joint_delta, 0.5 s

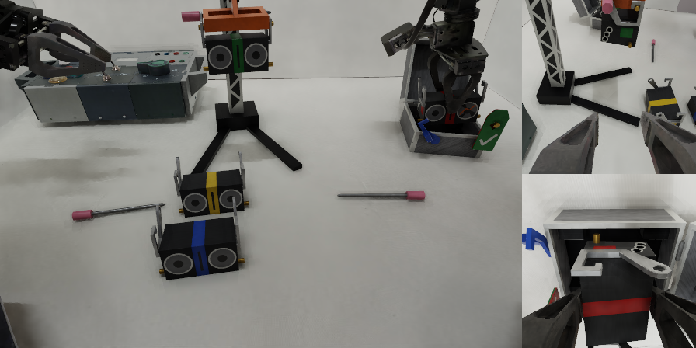R joints 0 27 11 -13 55 -71, 415 -322 77, -5 -16 -99, 98 -18 -2, 54. L joints 23 17 36 114 -81 -37, 332 232 178, 15 -92 -36, -99 -16 -1, 35. Camera -108 0 315, 79 2 -61, 1 -100 -2

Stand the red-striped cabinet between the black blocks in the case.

R504514500504491504459 L500500500500500500501
